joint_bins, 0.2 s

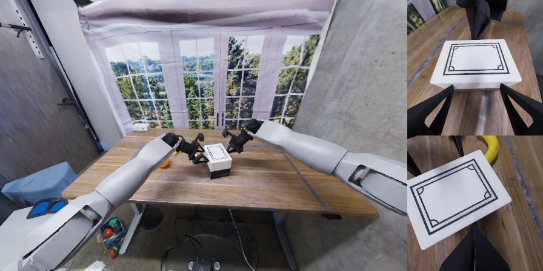R joints -77 -36 80 70 -34 -37 58, 752 -82 109, 14 53 -84, 97 -24 1, 0. L joints 53 35 -49 -78 27 30 58, 717 54 111, 17 -80 -58, -98 -22 1, 89. Torso joints -345. Base. Camera 153 62 574, 86 0 -51, 0 -100 0

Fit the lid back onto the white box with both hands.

127 127 130 128 125 129 125 0 128 128 128 128 128 128 128 253 128 128 128 128
